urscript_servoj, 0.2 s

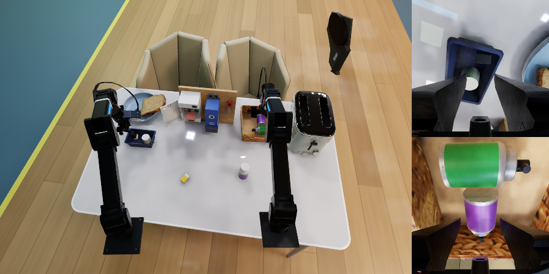R joints -4 171 148 -49 -2 -1, 582 -337 51, 25 -3 -97, 10 100 -1, 58. L joints 14 168 147 -69 12 97, 518 356 104, 2 -17 -99, 99 10 0, 38. Camera -191 -28 1101, 54 0 -84, -4 -100 -3
servoj([-0.0641, 2.9918, 2.5829, -0.8616, -0.0375, -0.0127]) # right
rq_move(79) # right
servoj([0.2503, 2.9302, 2.5643, -1.2079, 0.2105, 1.6950]) # left
rq_move(140) # left

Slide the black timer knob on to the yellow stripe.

servoj([-0.0656, 2.9878, 2.5882, -0.8613, -0.0490, -0.0207]) # right
rq_move(75) # right
rq_move(137) # left
